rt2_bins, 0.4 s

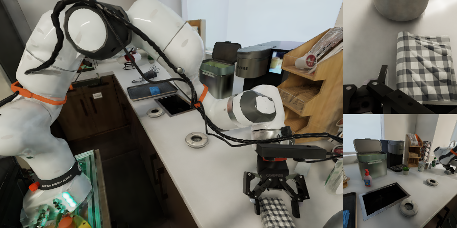R 511 -430 28, -39 -59 -71, -84 54 2, 88. Camera 202 -547 484, 34 80 -49, 90 -43 -9

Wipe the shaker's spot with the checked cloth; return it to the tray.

0 128 128 128 128 128 128 0
